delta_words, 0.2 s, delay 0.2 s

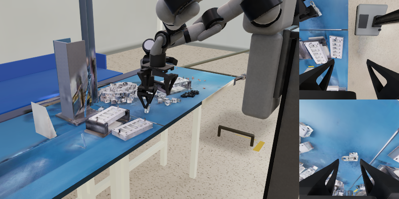R -7 500 1228, -2 100 0, -26 0 -96, 56. L 30 356 1010, 0 100 -1, 82 0 -57, 89. Camera 537, 0 36 93, 100 -1 0

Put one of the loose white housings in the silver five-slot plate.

R right 1 down 10 near 3 tipright 1 open 1 L right 0 close 1
